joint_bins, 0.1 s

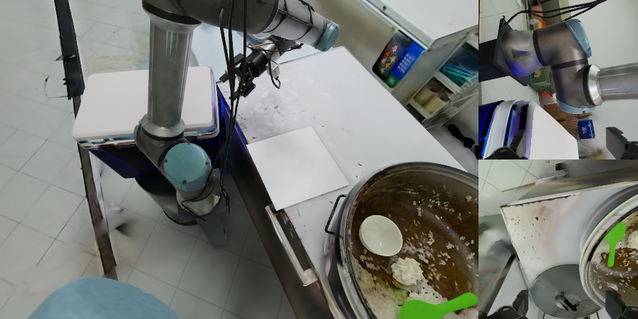R joints 46 -126 109 -96 -71 -41, 378 -370 684, 48 -2 -88, 1 100 -2, 88. L joints 121 -66 99 -47 -87 -79, 159 570 438, -86 -44 -26, -30 4 95, 88. Camera 62 2 1009, 12 47 -88, 97 -24 0

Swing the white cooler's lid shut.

128 128 128 128 128 128 255 127 128 126 131 127 128 255
